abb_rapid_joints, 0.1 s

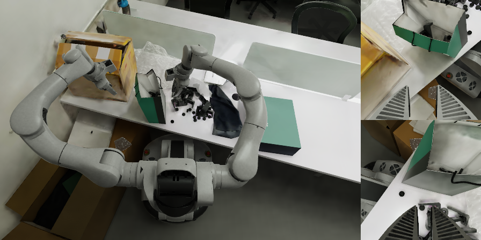R joints 28 -20 -115 -78 47 -28 64, 559 27 224, 0 25 -97, 95 30 8, 23. L joints -70 68 144 -109 -49 61 -59, 502 357 318, 24 -13 -96, -80 -59 -12, 47. Camera -199 -8 1294, 47 0 -88, 2 -100 2
T_ROB_R: MoveAbsJ [27.7,-20.1,-114.7,-77.7,46.7,-27.9,64.4], vmax, fine, tool0;
T_ROB_R: g_MoveTo 23.4;
T_ROB_L: MoveAbsJ [-69.8,68.5,143.9,-108.6,-48.6,61.5,-58.8], vmax, fine, tool0;
T_ROB_L: g_MoveTo 46.8;

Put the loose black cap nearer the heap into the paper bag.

T_ROB_R: MoveAbsJ [26.7,-21.8,-116.7,-79.3,44.8,-25.6,64.0], vmax, fine, tool0;
T_ROB_R: g_MoveTo 24.7;
T_ROB_L: g_MoveTo 48.5;
